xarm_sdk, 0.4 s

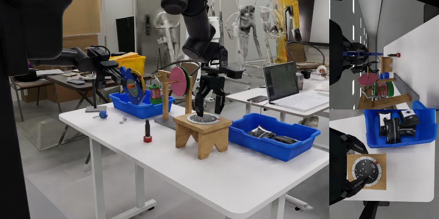R 508 -257 132, -9 1 -100, -99 7 10, 88. L 365 89 235, 1 -95 -31, 100 1 0, 12. Camera -436 -1059 540, 64 71 -30, 75 -67 -1
right.set_servo_cartesian([507.6, -256.9, 131.9, 174.5, 0.1, -94.3])
right.set_gripper_position(720)
left.set_servo_cartesian([365.1, 89.4, 235.0, -179.8, 72.1, 90.9])
left.set_gripper_position(99)

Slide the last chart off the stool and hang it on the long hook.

right.set_servo_cartesian([487.9, -254.9, 125.9, 174.5, 0.0, -94.4])
right.set_gripper_position(719)
left.set_servo_cartesian([365.1, 89.3, 235.0, -179.5, 72.1, 91.1])
left.set_gripper_position(0)
